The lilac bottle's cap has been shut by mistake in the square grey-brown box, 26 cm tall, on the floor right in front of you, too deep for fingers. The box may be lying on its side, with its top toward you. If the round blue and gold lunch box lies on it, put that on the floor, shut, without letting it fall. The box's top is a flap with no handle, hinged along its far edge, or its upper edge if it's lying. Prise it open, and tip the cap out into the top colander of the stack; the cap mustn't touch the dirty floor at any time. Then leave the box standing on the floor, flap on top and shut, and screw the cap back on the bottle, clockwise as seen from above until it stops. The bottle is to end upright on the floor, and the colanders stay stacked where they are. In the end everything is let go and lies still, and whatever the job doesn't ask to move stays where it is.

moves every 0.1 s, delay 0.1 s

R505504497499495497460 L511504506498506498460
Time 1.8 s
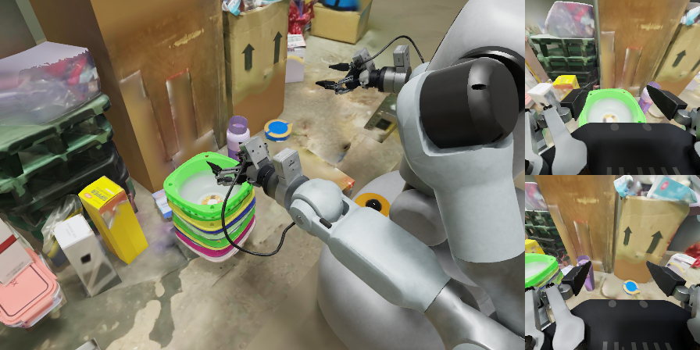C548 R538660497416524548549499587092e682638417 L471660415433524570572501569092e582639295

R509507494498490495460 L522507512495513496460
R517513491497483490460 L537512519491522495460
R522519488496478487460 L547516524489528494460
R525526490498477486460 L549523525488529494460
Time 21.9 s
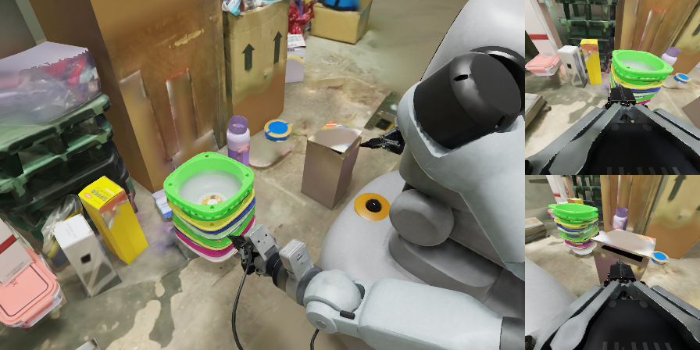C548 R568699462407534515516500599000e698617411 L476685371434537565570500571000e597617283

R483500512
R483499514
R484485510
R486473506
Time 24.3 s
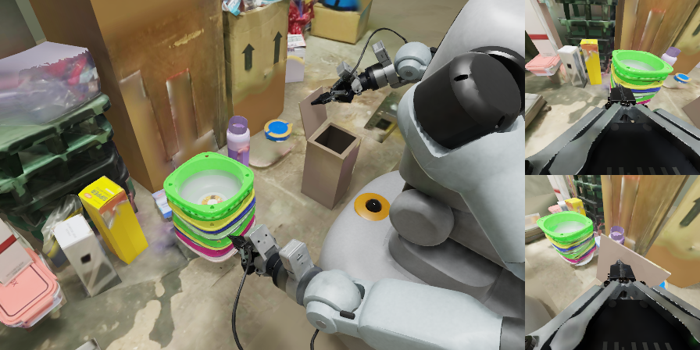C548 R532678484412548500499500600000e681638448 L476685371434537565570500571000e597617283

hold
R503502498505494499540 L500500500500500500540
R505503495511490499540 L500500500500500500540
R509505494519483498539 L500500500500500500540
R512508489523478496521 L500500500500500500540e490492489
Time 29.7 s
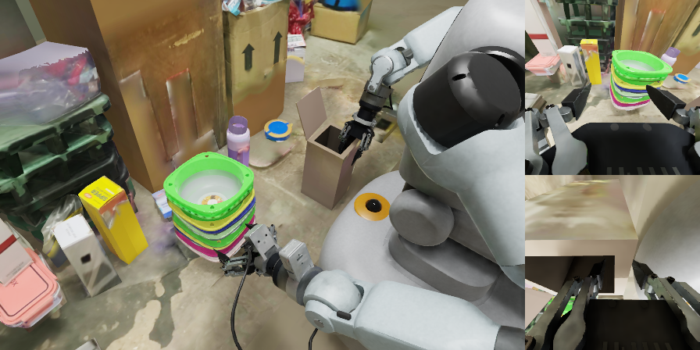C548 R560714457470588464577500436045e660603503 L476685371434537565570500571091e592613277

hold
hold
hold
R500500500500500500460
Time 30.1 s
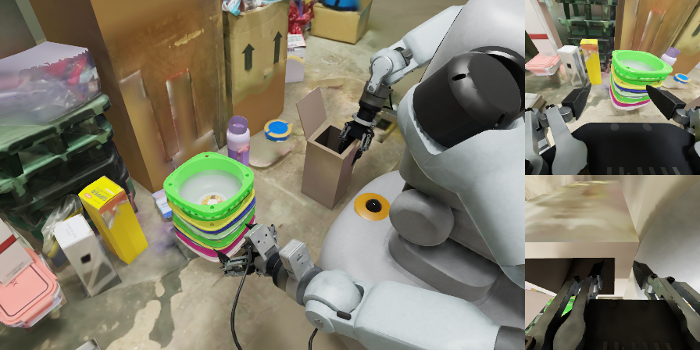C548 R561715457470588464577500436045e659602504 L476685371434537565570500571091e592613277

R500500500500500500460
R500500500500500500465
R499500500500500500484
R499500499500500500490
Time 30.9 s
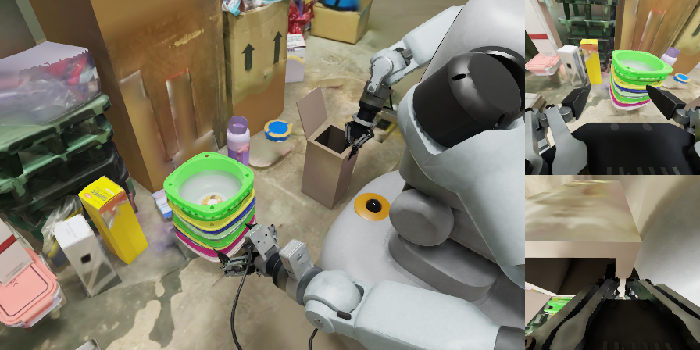C548 R560715457470588464577501436009e659602504 L476685371434537565570500571091e592613277

hold
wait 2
R500492500
R499484500
R489467498498505499492
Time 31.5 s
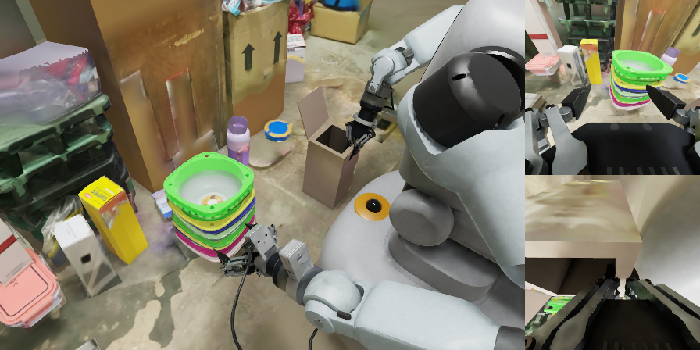C548 R562714457470589464577500436009e659601504 L476685371434537565570500571091e592613277

R477453496496510499492
R466444492493518498492e495489506
R460442490492523497492e491495506
R458441489491525496492
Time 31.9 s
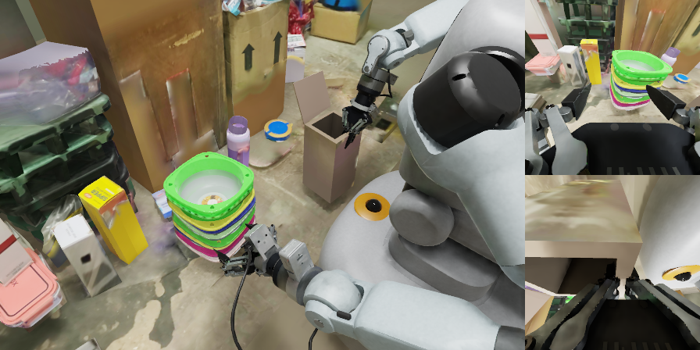C548 R554697456468587464561490421009e659597505 L476685371434537565570500571091e592613277

R456440486490526496492
R455439485489525497492
R457438488488526496492e469470517
R456435486484527498492e476481511
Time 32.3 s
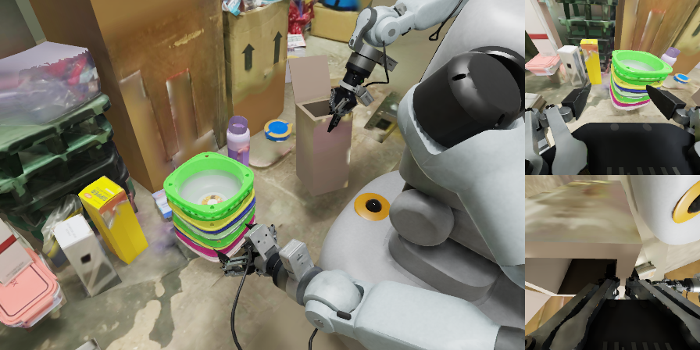C548 R538677451460584463528473408009e651592510 L476685371434537565570500571091e592613277

R455433481481526500492e480487508
R455433479480525502492
R457437480481522504492
R459440480481521504492
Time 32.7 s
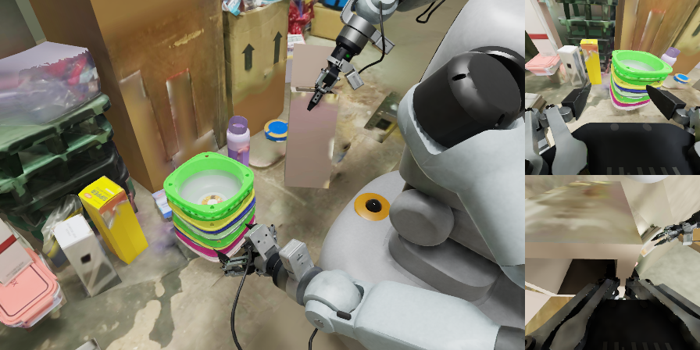C548 R522653444447574459493448415009e644587513 L476685371434537565570500571091e592613277

R460441479480521504492
R458443477480519505492
R456446475481518505492
R450457470483514505492
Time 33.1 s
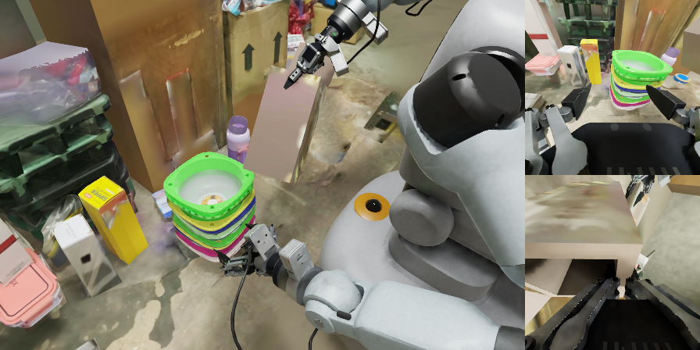C548 R505632437431560459471426439009e635588514 L476685371434537565570500571091e592613277

R445465466485510506492e441527497
R442478464487507507492e437533491
R440484464488505507492
R439488464489503507492
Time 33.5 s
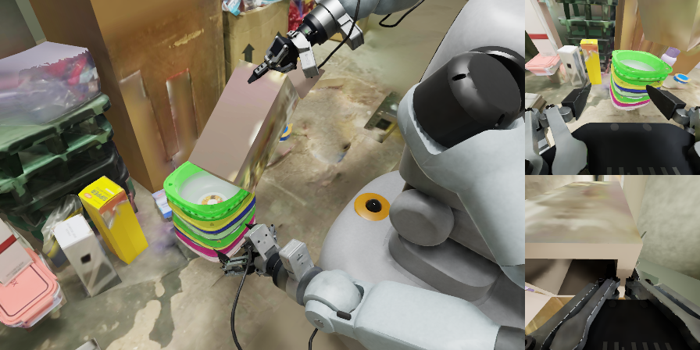C548 R484622424422547459469414460009e613598512 L476685371434537565570500571091e592613277

R438490465490503507492
R438491466490504507492
R438490465489504507492e448530465
R439489465489503507492e451529460
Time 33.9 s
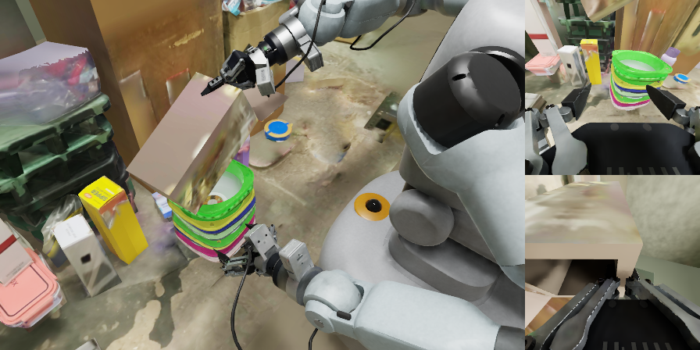C548 R460620410416535458475407474009e590607502 L476685371434537565570500571091e592613277

R438488466489504507492
R437487467489504508492
R437488466489504508492
R450490474492503506492
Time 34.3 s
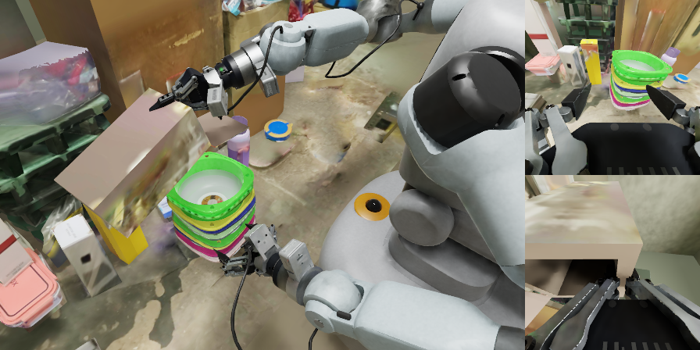C548 R436618396412521458482402489009e573616486 L476685371434537565570500571091e592613277

R462490481494502504492
R479490492496502503492
R492489496498501503492
R499489497
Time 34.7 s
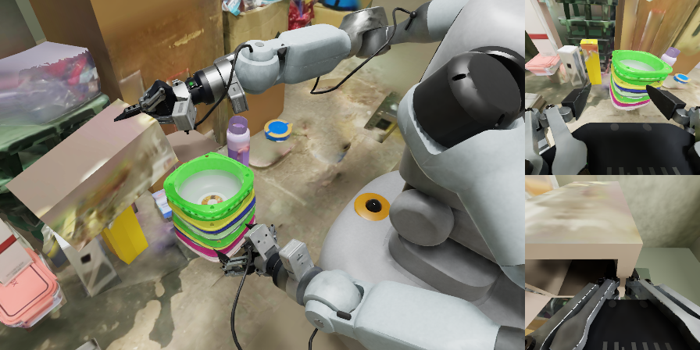C548 R424618390410516460484401496009e564619475 L476685371434537565570500571091e592613277

R499488497
R499487497
R499487497
R499487497
R499487497
R499488497
R500490497
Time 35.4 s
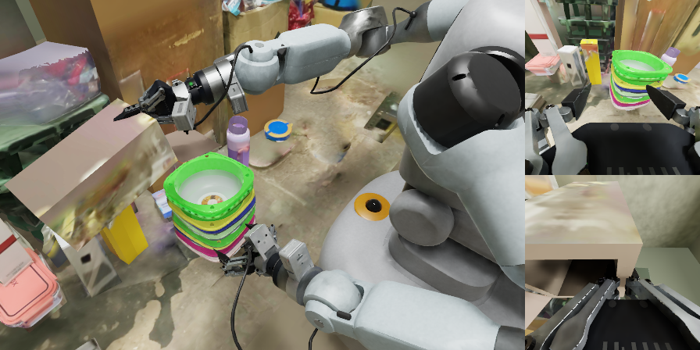C548 R424617390410515460485401496009e564618475 L476685371434537565570500571091e592613277

R500494498
R500495498
R500495499
R500495499
R500495498
R500495498
R500496498
R500496498
R500496498
R500496499
R500496499
R500497499
R500497499
R500497499
R500497499
R500497499
R500497499
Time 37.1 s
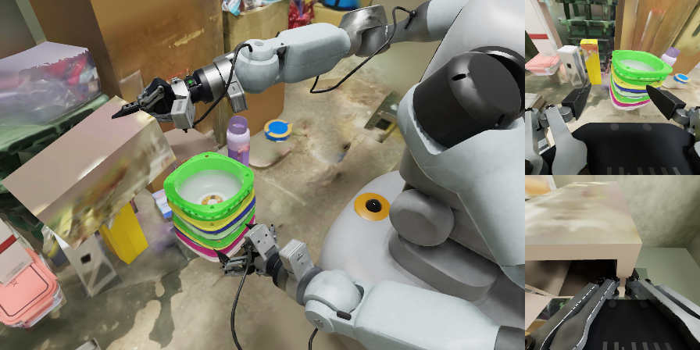C548 R423616390410514460486401496009e563618476 L476685371434537565570500571091e592613277

R500498499
R501498499
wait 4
R500507501496500502492
R501514503493500505492
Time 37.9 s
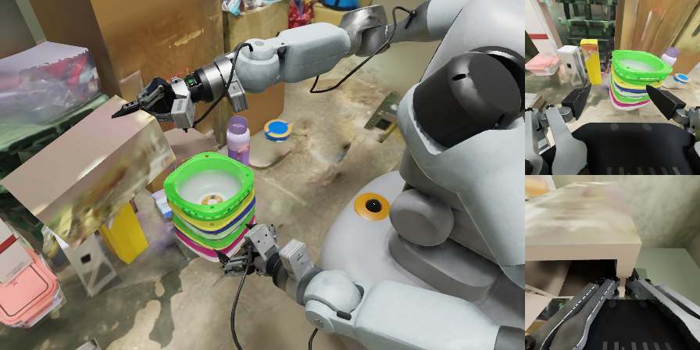C548 R424615389410512459488401498009e564619475 L476685371434537565570500571091e592613277

R502531507488500508492
R502542509485501510492
R504546511484501509492e519533483
R506541512484501509492e512521486
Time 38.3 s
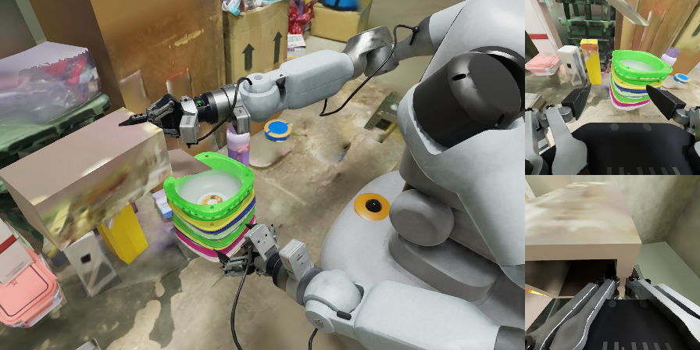C548 R425624392409491459502401516009e570630471 L476685371434537565570500571091e592613277

R511527516484500511492
R515522520484500511492
R519514526485500510492
R521508527486500510492
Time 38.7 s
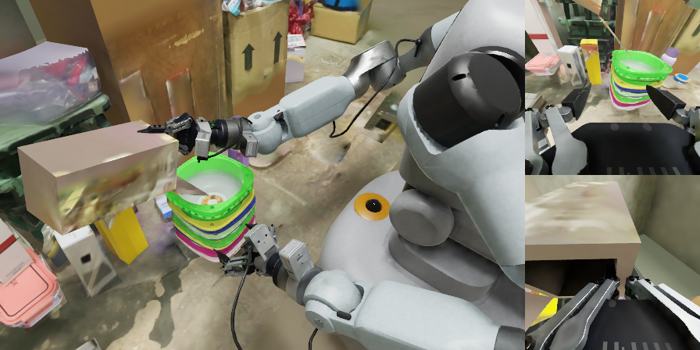C548 R430631399413467464519410539009e575637466 L476685371434537565570500571091e592613277

R523504529485500511492
R522503531485500510492
R517503524488500507492
R513502516492500506492
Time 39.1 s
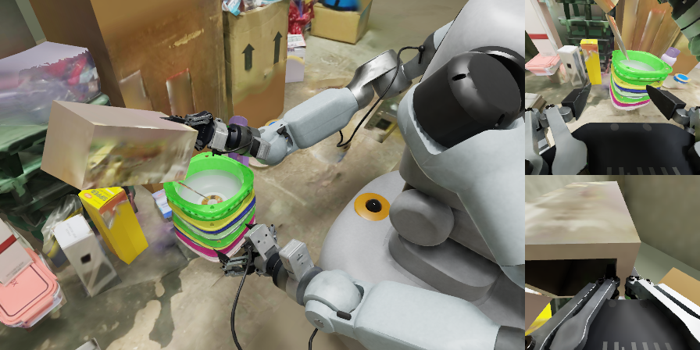C548 R439631411420447473532424556009e579641464 L476685371434537565570500571091e592613277

R507503506496499503492
R502503499
R500502496
R500501496
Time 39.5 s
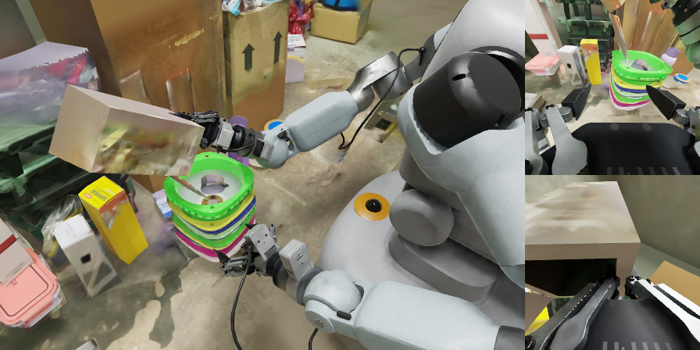C548 R442631415422442476535428560009e579642463 L476685371434537565570500571091e592613277

R500501496
R500501497
R500501497
R500501498
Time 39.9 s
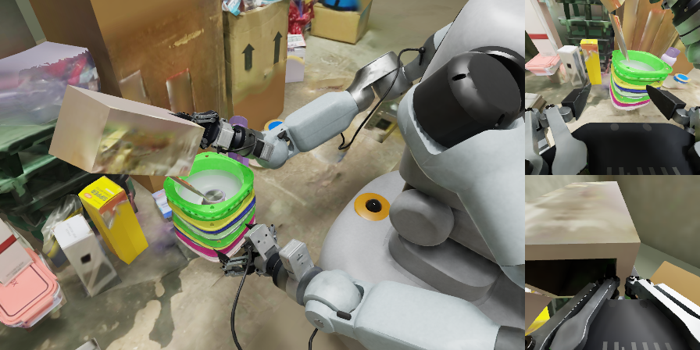C548 R442631415422442476535428560009e579642463 L476685371434537565570500571091e592613277

R500501498
R500501498
hold
hold
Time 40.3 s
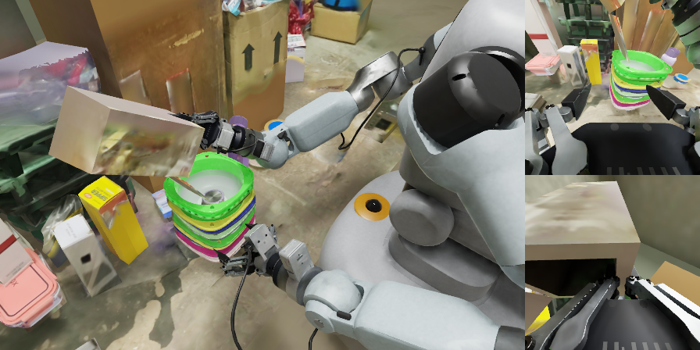C548 R442631414422442476535428560009e579642463 L476685371434537565570500571091e592613277

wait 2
R493501491504500497492
R486503483509500493492
R479501469515500489492
R473500462519500486492
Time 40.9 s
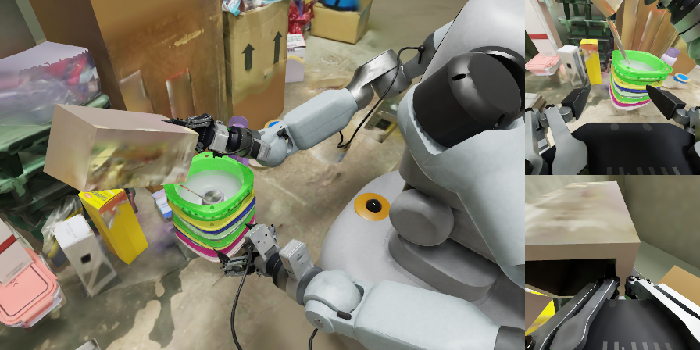C548 R437634409417452471528420553009e577640464 L476685371434537565570500571091e592613277

R473491459522499484492
R475481460524499483492
R487457471525498483492
R497442481527498482492
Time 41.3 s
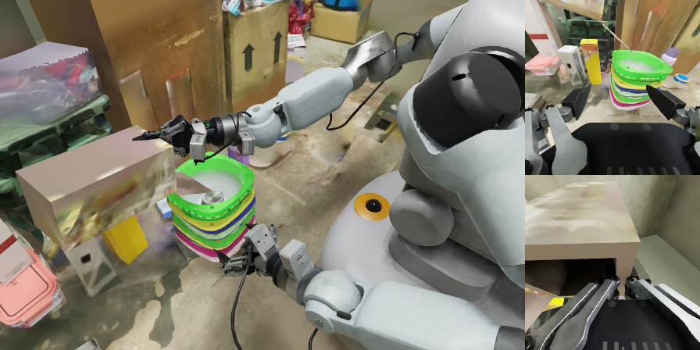C548 R425634395409488461503403522009e571629472 L476685371434537565570500571091e592613277

R524443502524497487492
R546456517521496490492
R558483530516496492492
R559493534512496495492
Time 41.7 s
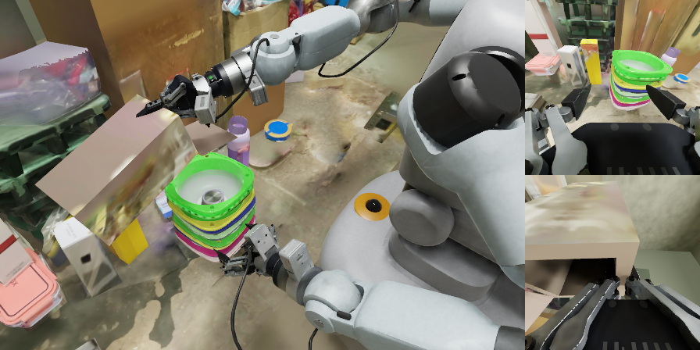C548 R436618396412521458482402490009e570607490 L476685371434537565570500571091e592613277

R560499533510496496492
R560500534510497496492
R559499534510497496492
R559500534510497495492e556485526
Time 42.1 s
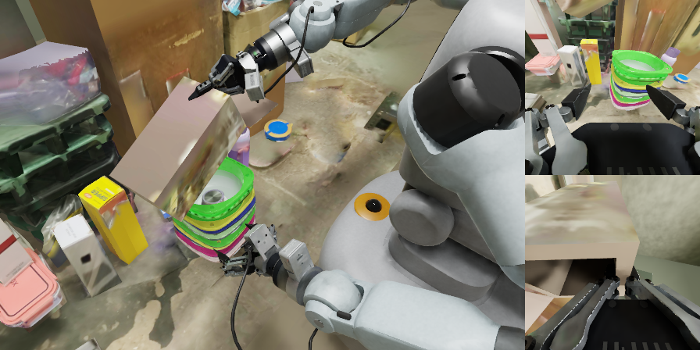C548 R460619409417534457475407474009e588596505 L476685371434537565570500571091e592613277

R558500535509498495492e559487521
R557498536509498496492
R557501536510497497492
R556505536511496497492
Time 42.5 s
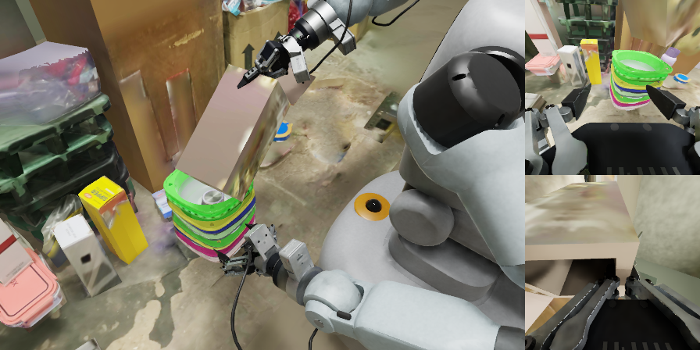C548 R484621422422547458470413460009e611589514 L476685371434537565570500571091e591613277

R554517535514492496492 L498500505497501498500
R552526533516489496492 L496500510495501497500
R545539530518486497492e546500495 L493495520493503495500
R539548526520483498492e534506494 L492496525491504493500
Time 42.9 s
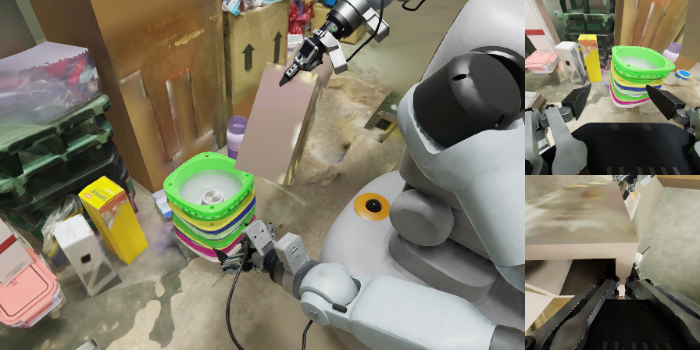C548 R507629433432559457475426438009e634583515 L475686373437544563571501571091e588614276

R536553523519481498492 L491492529491504493500
R536554524519481497492 L491493529490504493500
R536555525519482497492 L492494530490505493500
R536555523519481498492 L491493530491505493500
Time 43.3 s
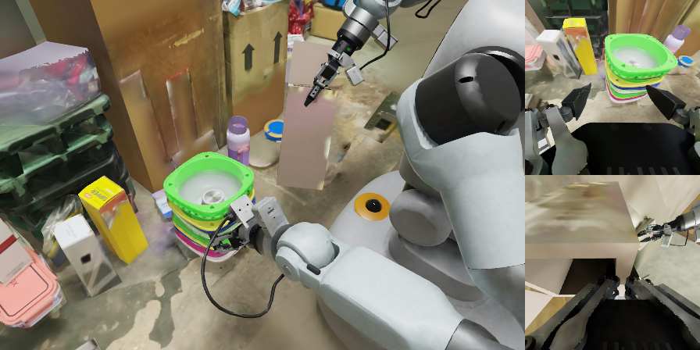C548 R523650440447573458497448414009e643585513 L472686383446561558575503567091e573620275

R536553521518481498492 L491494529491504492500e437516504
R535551519516482499492 L491495528490504493500e396480489
R532546516513482501492 L491496527489505493500
R531545514510482502492e510492498 L492499525488506493500
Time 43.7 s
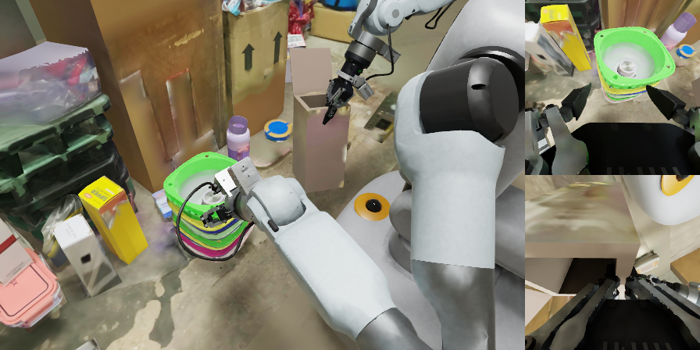C548 R537670447459583464525472407009e648586512 L469685394457575551578502563091e543620276

R530543513508483503492e509490498 L491500524488505493500e398454525
R529541514508483504492 L490500523488504493500e413458534
R528540514508483504492 L487499521488504493500
R528540512508482504492 L488499523488505492500
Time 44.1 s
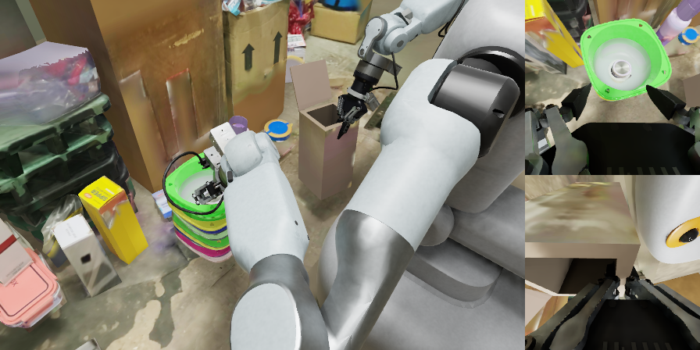C548 R549686450464586463551485415009e651584511 L467685404470586541582502557091e504604285

R529541512508482504492 L485499523487504492500e433445558
R529541512507483504492 L482498524485504491500e434433569
R523539510505487503492 L480497520485503492500e442429570
R518537508504491502492 L475495514485503494500e452427567
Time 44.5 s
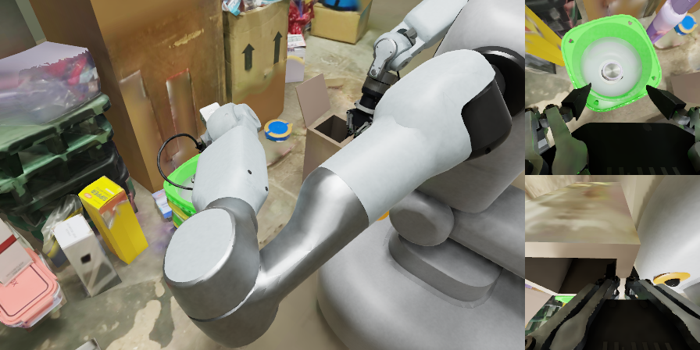C548 R560702454469588464573497431009e651584511 L468686414482592534585497552091e486592300

R509532504502495501492 L473494504488501498500e468438549
R504527502 L474493497493499501500e484456528
R501518502 L486497496498499502500
R500511503 L500502497
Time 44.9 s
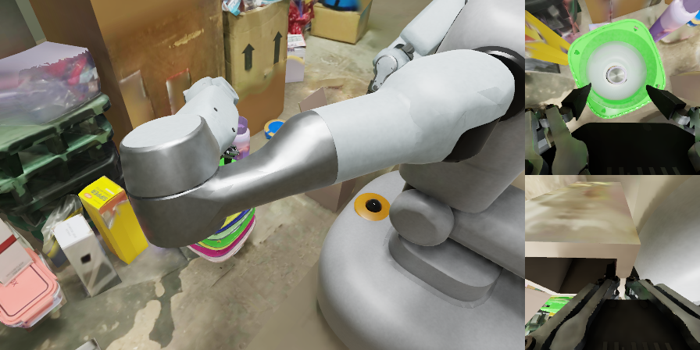C548 R563713454471588463577499436009e648588512 L461684416486596524586500551091e475575315

R499505503
R499504505 Le498492505
R499504506 Le498492505
R499504506 L502500501
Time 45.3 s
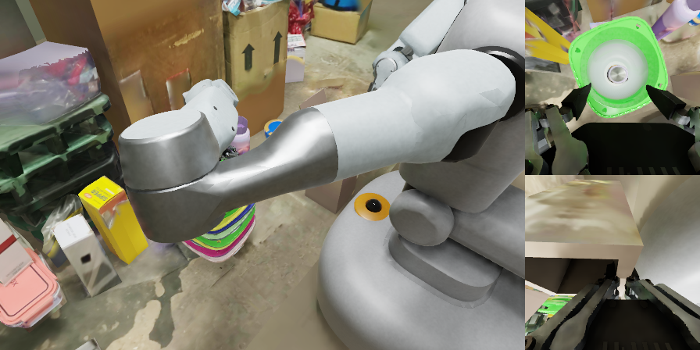C548 R563714453471588463577499437009e647588512 L461685416486596524586500551091e475574315

R499504506 L502500501
R499504506 L502500501
R499504506 L502500501
R499504506 L502500501
R499504506 L502500501
R499504506
R499504506
R499504506
R499504506
R499504506502501501532 L499508503501500500490
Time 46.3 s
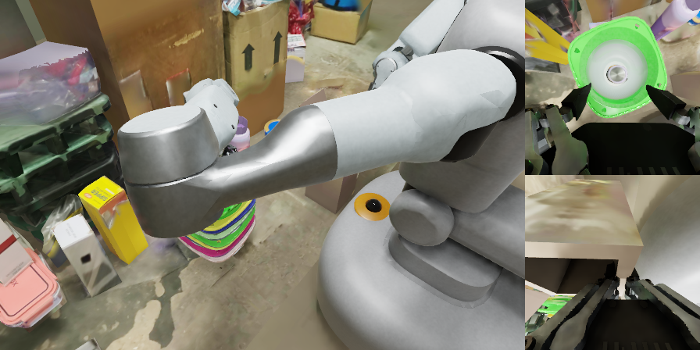C548 R563714453471588463578499437009e647588512 L461685416486596524586500551091e475573316

R499504506502501501532 L497516506502499499490
R500503506501501501527 L495527506503498499492
R502503505500501500510 L492533508503498500500e494505518
R502503505 L495526504e495500517
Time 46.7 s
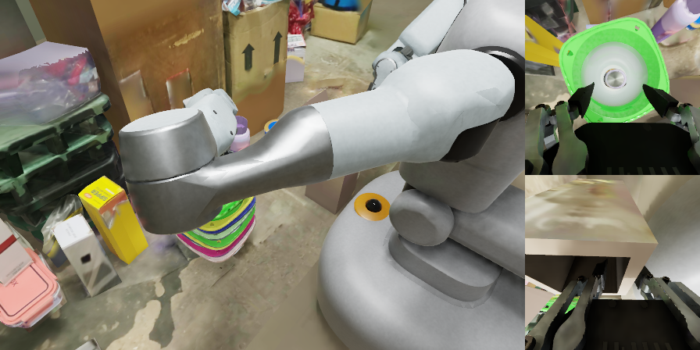C548 R562714454470588463577500437039e647588512 L461692419487595528585497552082e474575319

R506493509 L494525502501499500500
R509482513e517482497 L494529504
R510475514e523479495 L498536500
R509476511 L498531500
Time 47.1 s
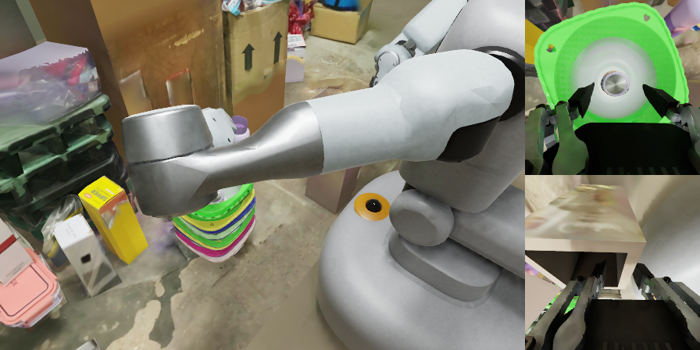C548 R564709456470588463577500437040e651585511 L460703422487595530585495553082e472578325

R507483508 L497522499
R505487507 L497515498
R504488506 L497510499
R503489507 L498508500
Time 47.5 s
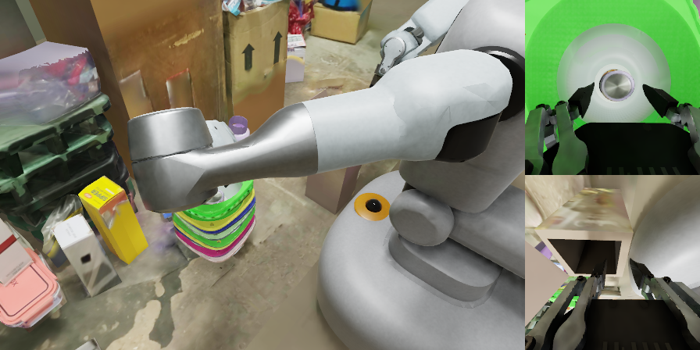C548 R566701458471588463577499437040e657580509 L460711422487595529585495553082e471582329

R503492506 L499508499e498499507
R503494506 L499507499e498498507
R504495505 L498505499
R503495505 L497503500
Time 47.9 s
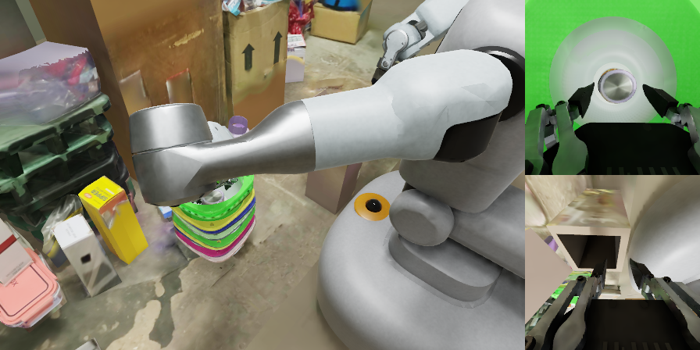C548 R567697459470588463577499437040e660579508 L460714422487595529585495553082e470582332

R502498504 L498505499
R502501504 L499508499
R502503504 L499506498
R502503503e500496500 L499503499
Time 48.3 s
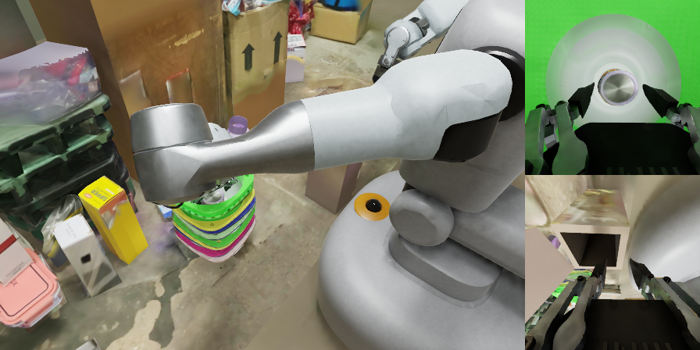C548 R567696460470588463577500437040e662578507 L460715422487595529585495553082e470583332

R502503503 L498501499
R502503503 L498501499
R502503502 L498501499
R502503502 L498501499
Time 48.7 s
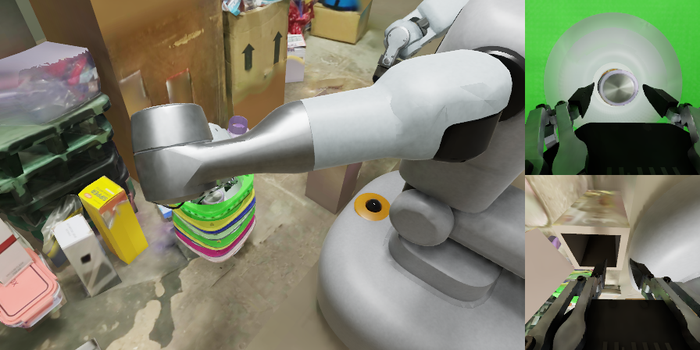C548 R567696460470588464577500437040e661577507 L460716422487595529585495553082e470583333

R502503502
R501502503
R501502502
R502502502
R502502502
R502502502
R501502502
R496495504498508499461 L500500500500500500460
